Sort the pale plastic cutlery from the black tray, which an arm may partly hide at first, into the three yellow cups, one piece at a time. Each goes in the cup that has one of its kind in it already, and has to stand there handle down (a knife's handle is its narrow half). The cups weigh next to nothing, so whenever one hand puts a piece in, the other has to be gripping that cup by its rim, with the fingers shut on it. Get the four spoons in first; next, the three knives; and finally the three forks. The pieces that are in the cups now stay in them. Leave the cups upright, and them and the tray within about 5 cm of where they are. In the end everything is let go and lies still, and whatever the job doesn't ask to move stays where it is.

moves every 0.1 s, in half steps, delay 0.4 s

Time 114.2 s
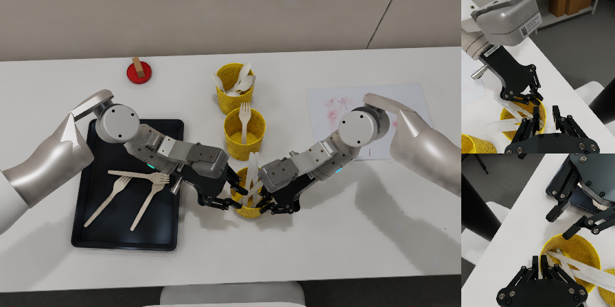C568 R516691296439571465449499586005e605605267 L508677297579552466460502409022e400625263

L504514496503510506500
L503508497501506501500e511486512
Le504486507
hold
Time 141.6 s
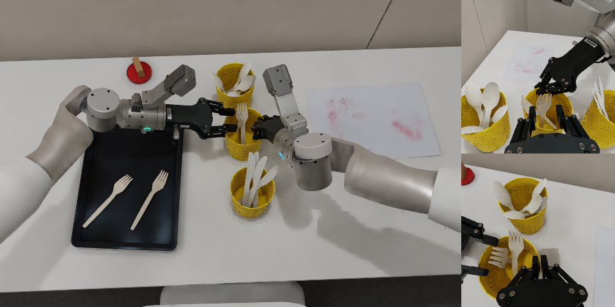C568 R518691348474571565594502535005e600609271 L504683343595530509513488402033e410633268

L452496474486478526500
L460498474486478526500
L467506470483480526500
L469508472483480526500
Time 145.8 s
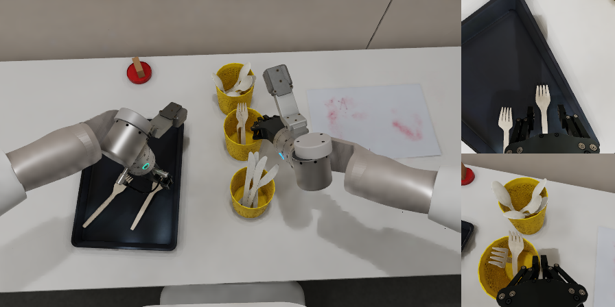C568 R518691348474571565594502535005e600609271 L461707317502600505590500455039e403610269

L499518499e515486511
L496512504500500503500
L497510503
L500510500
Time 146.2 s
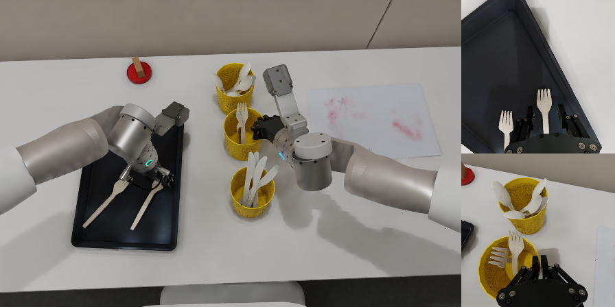C568 R518691348474571565594502535005e600609271 L461709317501600501590500455039e406611271

L499512499
L500512497
L499510499e508492506
L500510497e508490506
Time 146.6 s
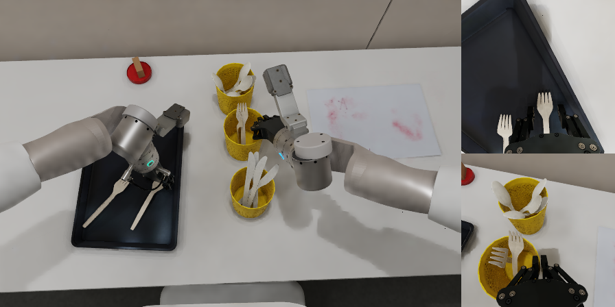C568 R518691348474571565594502535005e600609271 L461711317500600501590500455039e408609272

L497508500
L497508497
L499510496
L500500500
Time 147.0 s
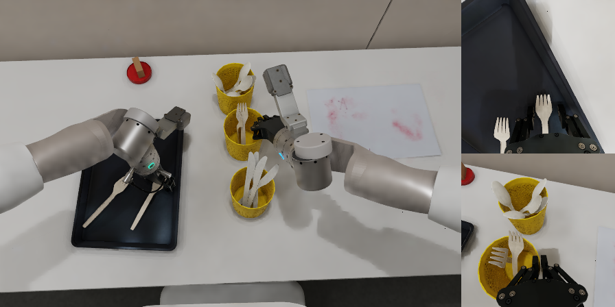C568 R518691348474571565594502535005e600609271 L461713317501600500590500455039e408609272

hold
hold
hold
L500502500
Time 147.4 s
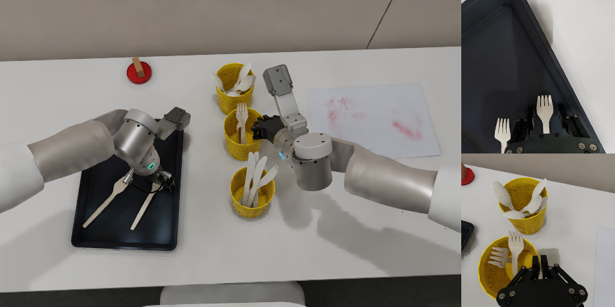C568 R518691348474571565594502535005e600609271 L461714317500600501589500455039e409609273

L499504499
L500504497500500500488
L500506497500500500488
L500506497500500500464
L500504497500500500471
L500488497500500500475
L500474497500500500475e500474500
L500458503500502500475e499462499
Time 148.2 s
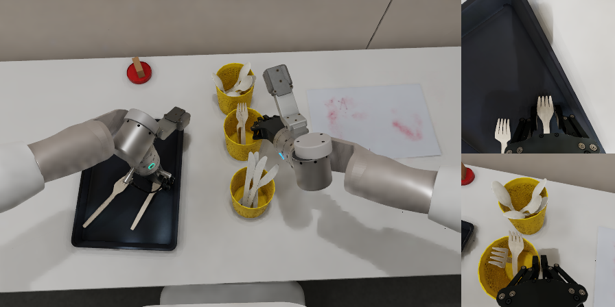C568 R518691348474571565594502535005e600609271 L460714317500600501590500456027e409608273

L500450506
L501448501
L499448501
L499468501
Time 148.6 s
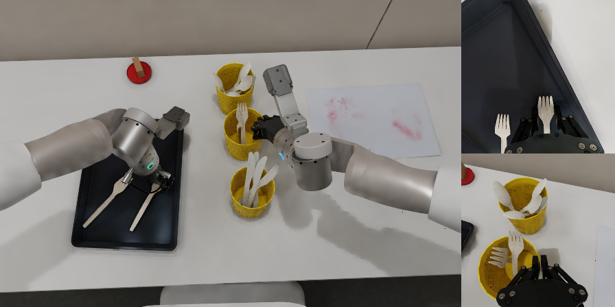C568 R518691348474571565594502535005e600609271 L460711316500600500590500456025e409606272

L500486503
hold
hold
hold
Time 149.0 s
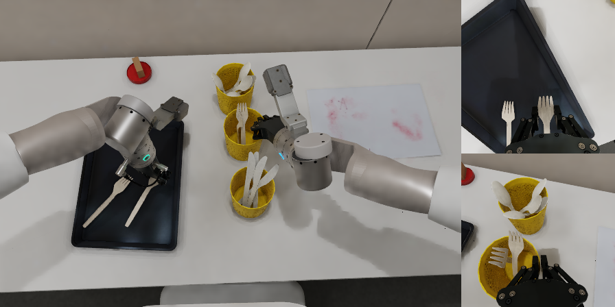C568 R518691348474571565594502535005e600609271 L461702317500600500589500455025e408600272

hold
L507488505507500493490
L514474512513498488490
L525456521522498480490
L533444527529500476490
L536440524531500472490
L537440523531500472490
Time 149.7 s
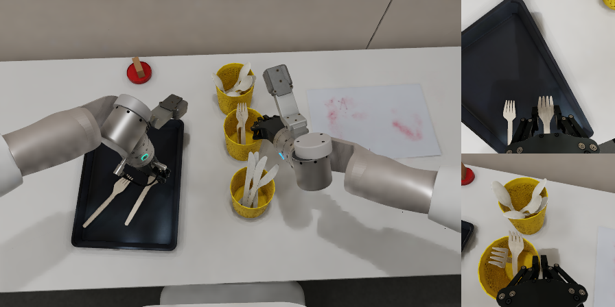C568 R518691348474571565594502535005e600609271 L461700317502600503589499455025e406599270

L534440523529498473490
L534438523529498473490
L534438525529500473490
L533440524531500474490
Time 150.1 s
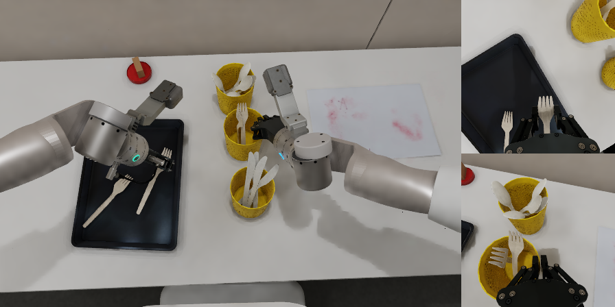C568 R518691348474571565594502535005e600609271 L467690322519595523589493455025e397599262

L533442521531498474490
L535444520529500473490
L535444520529500473490
L533446521528498474490
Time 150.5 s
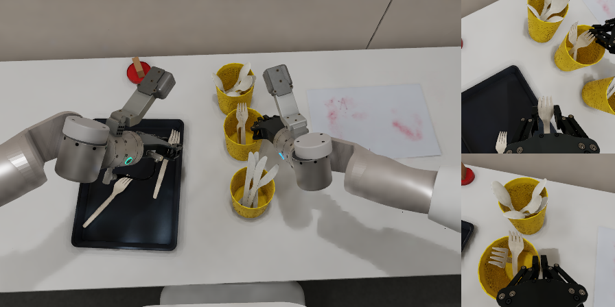C568 R518691348474571565594502535005e600609271 L474677328536583543587486453025e389601254

L536448518528500474490
L537448520531500474490
L539452519529498476490
L540456517529498476490
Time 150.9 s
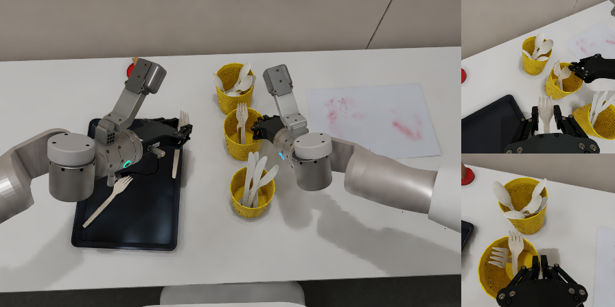C568 R518691348474571565594502535005e600609271 L480666333549564559585481451025e385603248

L547462516531500477490e512536519
L552468515531498477490e519542529
L559496514529496481490
L565522511526494487490
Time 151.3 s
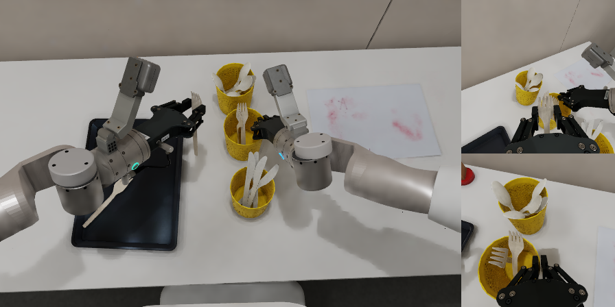C568 R518691348474571565594502535005e600609271 L487656337557543570582478447025e384606247

L551534502514496492490
L530552500510498496490
L514566503510496496490
L508562500
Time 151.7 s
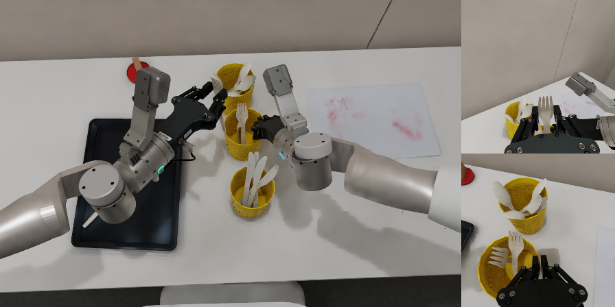C568 R518691348474571565594502535005e600609271 L497648341560515579580479444025e388613253

L500558497501498499490
L493558498
L493552498e506534495
L496544498501500501490e506532492
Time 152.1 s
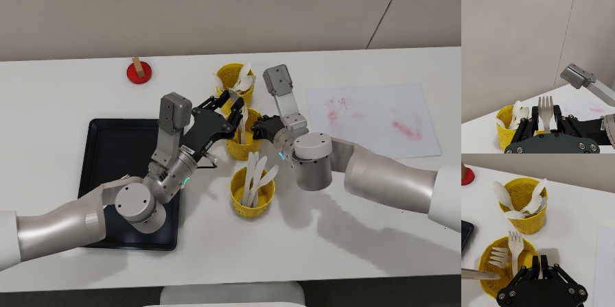C568 R518691348474571565594502535005e600609271 L505658342558504581580481444025e396622261

L494538500
L494546500
L499528499501500499490
L499522499
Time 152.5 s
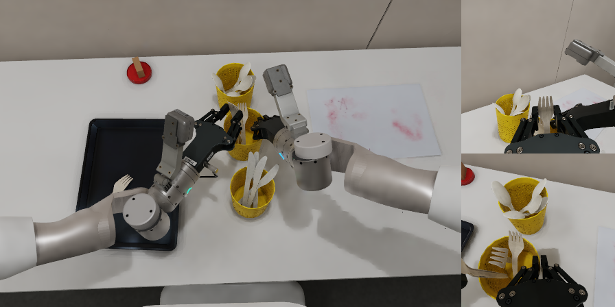C568 R518691348474571565594502535005e600609271 L504667341557503582581481444025e398627261

L496522498
L496524498
L499520499
L500518497
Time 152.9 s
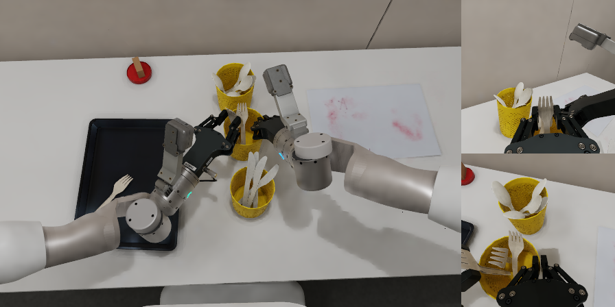C568 R518691348474571565594502535005e600609271 L503674341557501582581482444025e400632260

L499518499
L499518499501500499490
L499514499
L501510499
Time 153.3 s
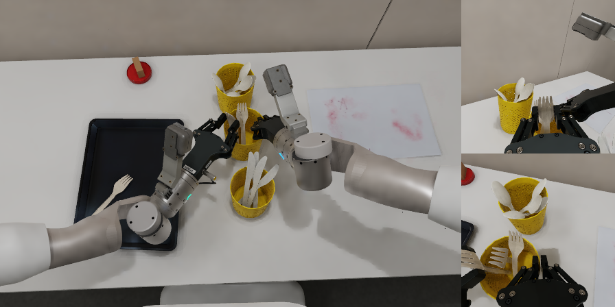C568 R518691348474571565594502535005e600609271 L503677341557501582581482444025e401634260

L500504500
hold
hold
hold
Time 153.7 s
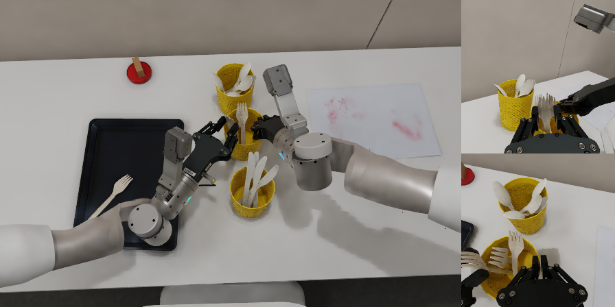C568 R518691348474571565594502535005e600609271 L502680341557501582581482444025e402635260

L500502500501500501514
L500500500501500501512
L500502500500500500510
hold
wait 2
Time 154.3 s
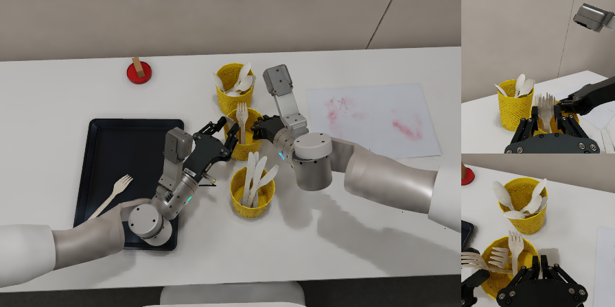C568 R518691348474571565594502535005e600609271 L502680341557500582581482444026e402635260

hold
L489496485494500505500
L481492471487500512500
L468482456480502516500
L461476446475504520500
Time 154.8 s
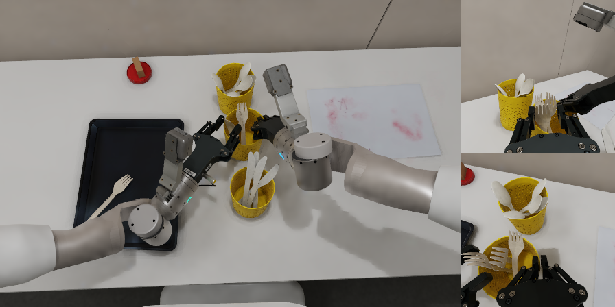C568 R518691348474571565594502535005e600609271 L502681341557500582581482444036e402636260

L473480465485504514500
L473484473485504514500
L456500470476504522500
L446496474475504523500
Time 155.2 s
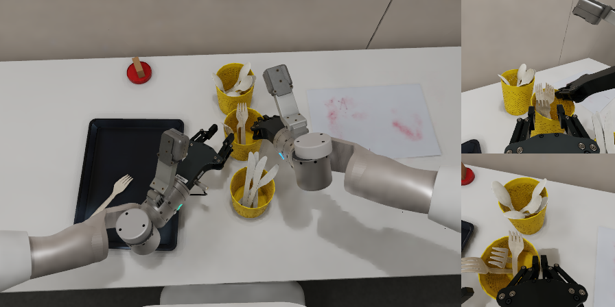C568 R518691348474571565594502535005e600609271 L497681334557516581582484445036e395629256

L446500479475504523500
L441504486475504523500
L440504491475504523500
L441506495476504525500
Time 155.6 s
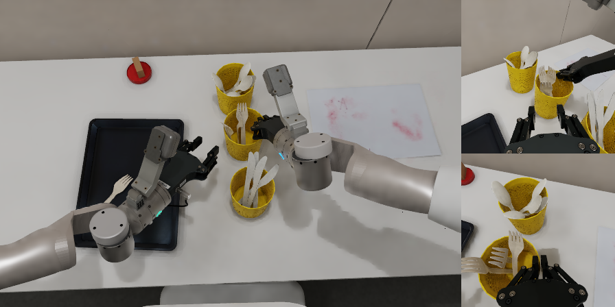C568 R518691348474571565594502535005e600609271 L490681327555536575583486446036e387619249

L442508496476504525500e492488483
L439512499476504525500e495492491
L441514498475504523500
L441516498475504523500
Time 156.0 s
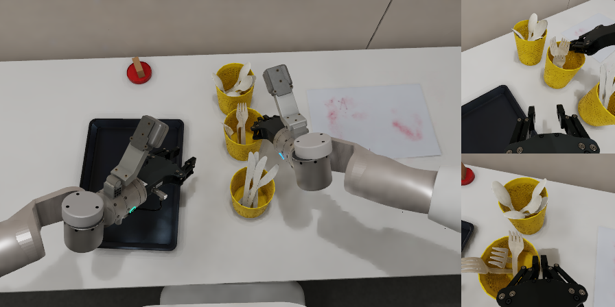C568 R518691348474571565594502535005e600609271 L479684323550557565583488446036e382613243

L445514499475502523500
L443518498475502523500
L446520498476504525500
L446524495474504524500
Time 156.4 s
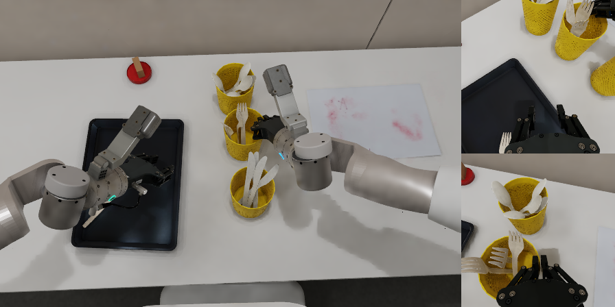C568 R518691348474571565594502535005e600609271 L466689320539579547583493444036e382610242

L449526495472504526500
L467514500484502515500
L473512500487502512500
L466518496484502515500
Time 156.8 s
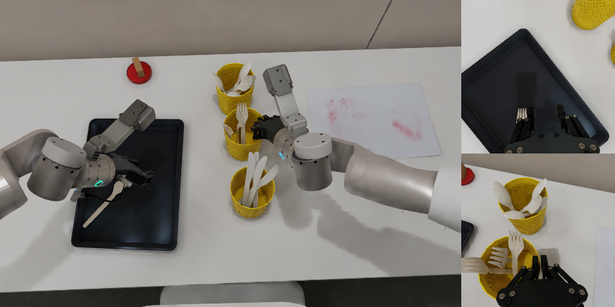C568 R518691348474571565594502535005e600609271 L454694318525592530582496443036e384607247

L468518497485502516500
L482508501493502510500e519470523
L486506499493502507500e520464522
L479504501493502510500
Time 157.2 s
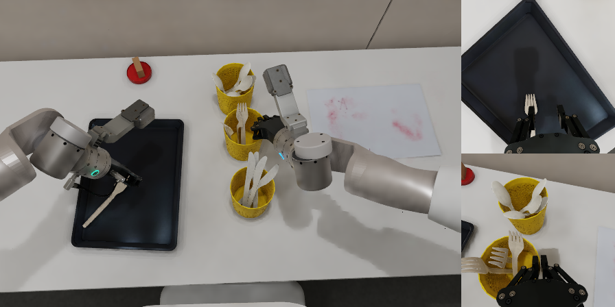C568 R518691348474571565594502535005e600609271 L447698317514598516581498442036e388605253

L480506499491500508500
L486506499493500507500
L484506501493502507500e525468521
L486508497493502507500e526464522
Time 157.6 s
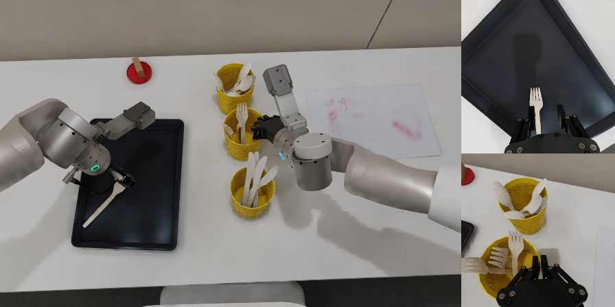C568 R518691348474571565594502535005e600609271 L443701316507599508580499441036e392602258

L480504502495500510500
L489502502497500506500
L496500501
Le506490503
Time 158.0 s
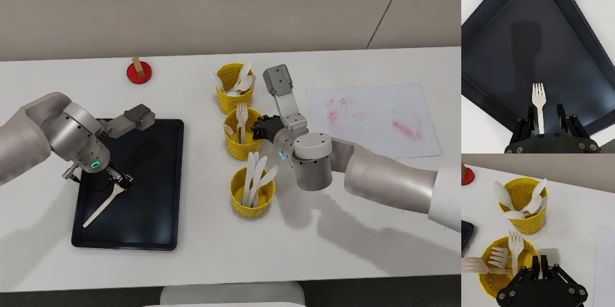C568 R518691348474571565594502535005e600609271 L441703315503600502580499440036e395599261

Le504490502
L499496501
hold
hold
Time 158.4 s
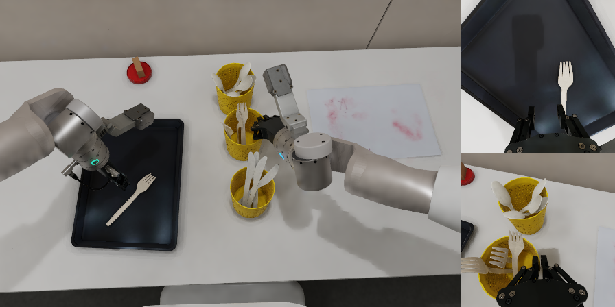C568 R518691348474571565594502535005e600609271 L439703315500600500580500440036e398597263

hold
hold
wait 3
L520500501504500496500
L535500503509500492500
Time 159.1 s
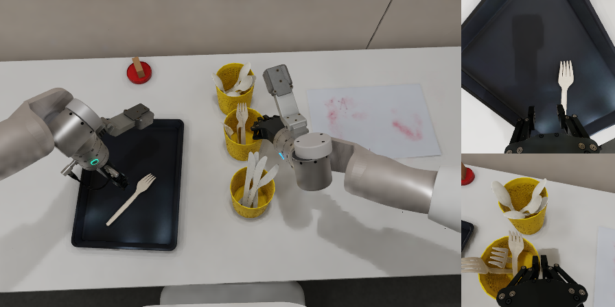C568 R518691348474571565594502535005e600609271 L439703315500600500580500440036e398596263

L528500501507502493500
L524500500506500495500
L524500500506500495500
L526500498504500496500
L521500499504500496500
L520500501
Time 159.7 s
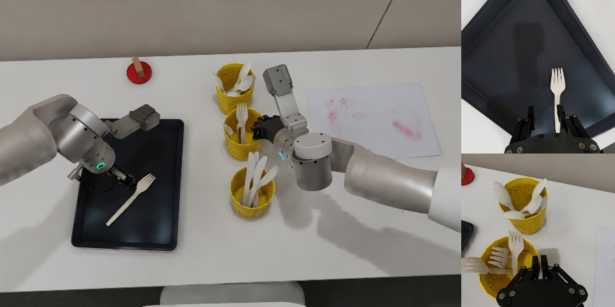C568 R518691348474571565594502535005e600609271 L443703316503600504580500440036e398596262

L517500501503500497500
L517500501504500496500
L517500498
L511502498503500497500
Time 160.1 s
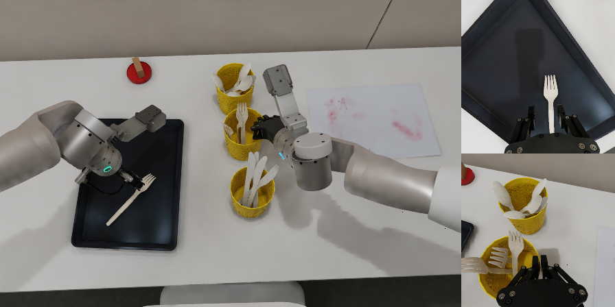C568 R518691348474571565594502535005e600609271 L448703316506599508580500440036e397596262

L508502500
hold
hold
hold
